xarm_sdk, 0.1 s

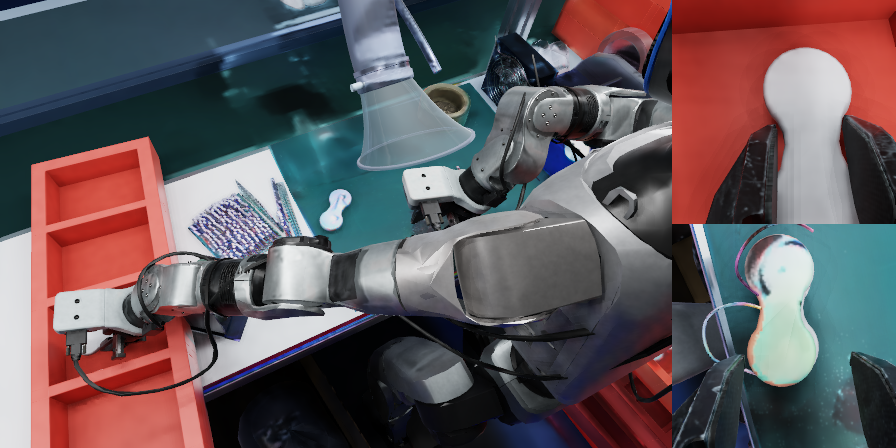R 173 70 83, 13 48 -87, 96 -29 -1, 43. L 243 522 22, 23 67 -70, 97 -23 10, 24. Camera -83 324 642, 49 -23 -84, -43 -91 0
right.set_servo_cartesian([173.4, 70.0, 83.1, -179.2, -30.0, 73.0])
right.set_gripper_position(443)
left.set_servo_cartesian([243.2, 522.1, 21.7, 171.9, -44.8, 82.2])
left.set_gripper_position(249)

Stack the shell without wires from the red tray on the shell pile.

right.set_servo_cartesian([171.0, 31.2, 94.7, -178.3, -34.7, 70.0])
right.set_gripper_position(455)
left.set_servo_cartesian([243.1, 522.0, 21.7, 172.0, -44.7, 82.3])
left.set_gripper_position(0)
